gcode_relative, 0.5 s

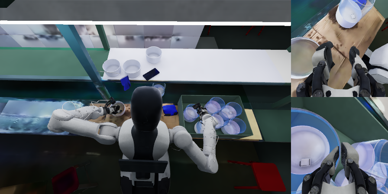R 345 -530 210, 82 1 -57, 36 -79 50, 4. L 284 253 256, 37 -74 -56, -75 -59 29, 33. Camera -184 -25 1356, 49 3 -87, 3 -100 -1

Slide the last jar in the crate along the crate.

T1 G91 G1 X-38.2 Y16.5 Z-2.6 A-0.8 B-0.4 C2.6 S0.0
T2 G91 G1 X0.0 Y0.0 Z0.0 A0.0 B0.0 C0.0 S33.6
